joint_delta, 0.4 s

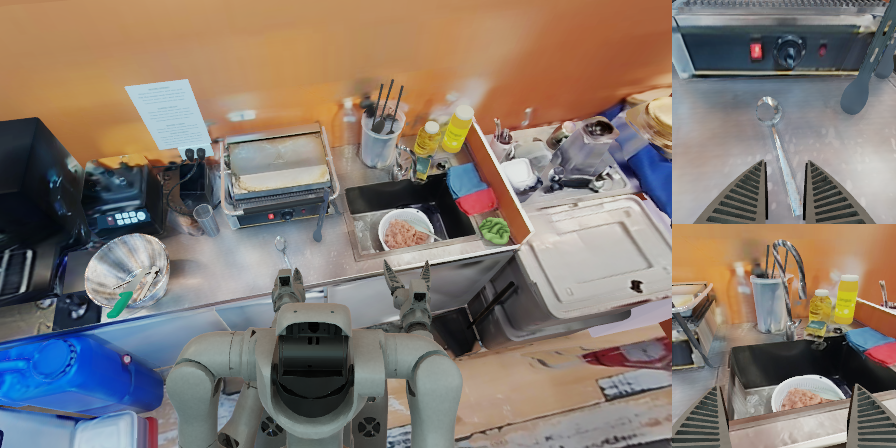R joints -128 3 8 -164 6 -17 5, 342 -261 356, 94 -1 -35, -1 -100 0, 119. L joints 97 3 31 -153 -5 52 39, 361 111 231, 78 8 -62, 12 -99 2, 36. Camera -161 -30 1450, 51 -1 -86, 1 -100 2

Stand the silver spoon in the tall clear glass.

L471527457562482458455501
